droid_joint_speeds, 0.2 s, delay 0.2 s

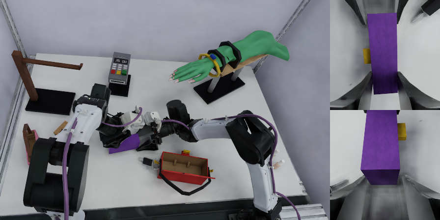R joints 36 130 73 24 -61 -30, 316 103 23, -19 95 -26, 98 20 -1, 53. L joints -11 93 63 -45 35 64, 296 180 76, 8 -59 -81, -99 -16 2, 36. Camera -118 200 859, 56 -21 -80, -11 -98 18

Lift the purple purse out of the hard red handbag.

[0.00, 0.02, 0.04, -0.02, 0.00, 0.00, 1.00, 0.01, 0.00, 0.00, 0.02, 0.00, 0.00, 1.00]
